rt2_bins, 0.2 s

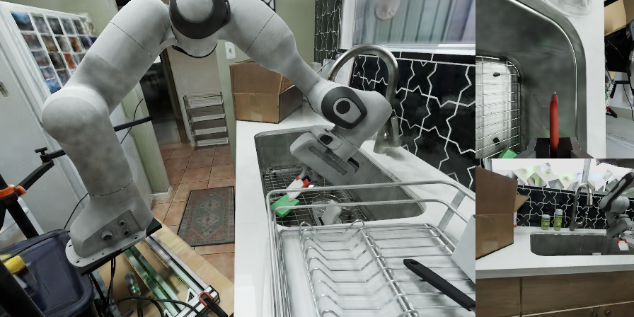R 426 -317 296, -48 49 -73, -51 52 69, 5. Camera -111 -625 677, 60 67 -44, 70 -71 -12

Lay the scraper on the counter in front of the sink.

0 117 145 130 148 147 129 253
